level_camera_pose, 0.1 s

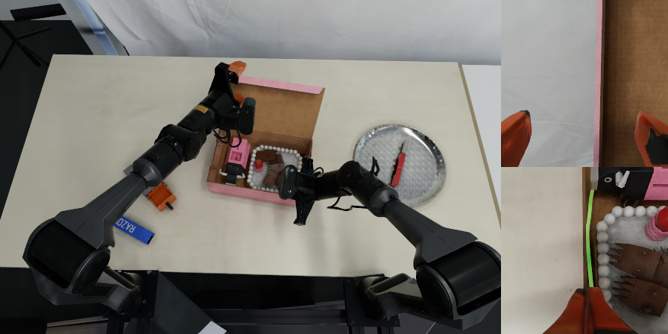R 85 787 237, -56 82 11, 18 -1 98, 3. L -27 611 448, 48 31 82, -6 95 -32, 79. Camera 885, 0 93 37, 100 0 0
R521697309444582511518499598003 L493653362548531582494595468079

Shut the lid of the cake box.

R521698309445583511519499598000 L492656364542558569490579440088
